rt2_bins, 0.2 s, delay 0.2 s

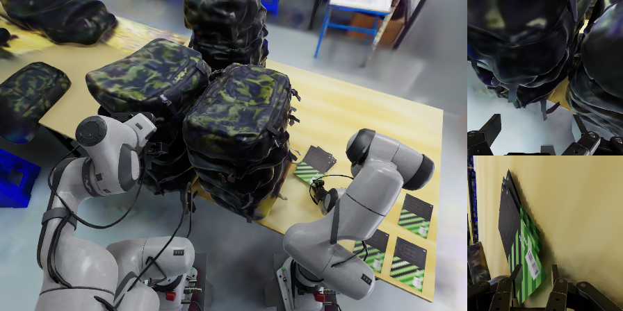R 448 -414 31, 82 4 -57, -57 -2 -82, 40. L 345 298 520, 44 -3 -90, 0 -100 3, 88. Camera -126 1 1250, 53 1 -85, 1 -100 -1

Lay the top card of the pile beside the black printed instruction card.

0 126 125 130 128 128 131 255 128 128 128 128 128 128 0
